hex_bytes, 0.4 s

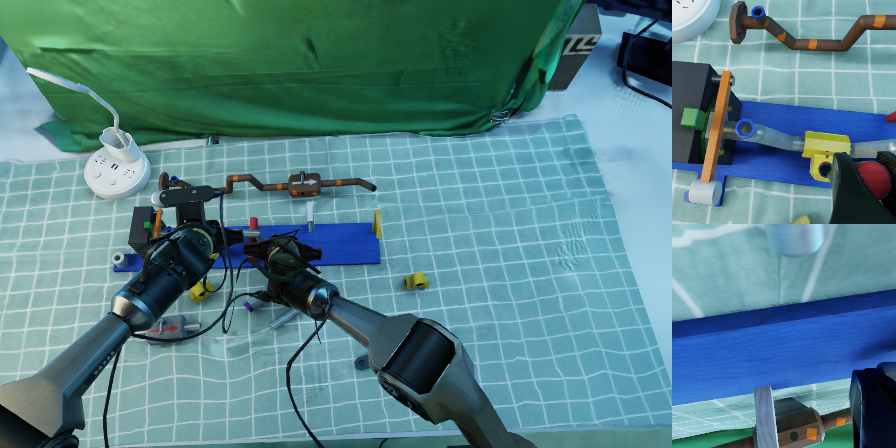R -95 868 376, -11 77 63, -99 -15 1, 0. L -223 752 344, -14 81 56, 99 7 15, 18. Camera 902, 1 90 43, 100 -2 0

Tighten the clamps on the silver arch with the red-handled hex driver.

800800800800800800FFF7C580D875807800801FA5
